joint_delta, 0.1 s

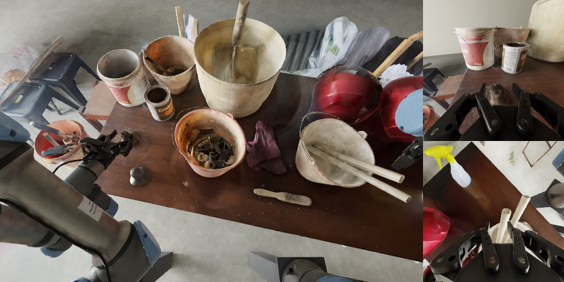R joints -101 -82 -108 -90 80 134, 340 -551 258, -20 -15 -97, -58 81 0, 45. L joints -42 -134 -147 59 35 36, 526 361 71, 89 -24 -39, -26 -97 0, 66. Camera 151 1 790, 43 -1 -90, 0 -100 0

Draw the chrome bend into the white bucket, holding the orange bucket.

R500500500500500500501 L506538486470495508501
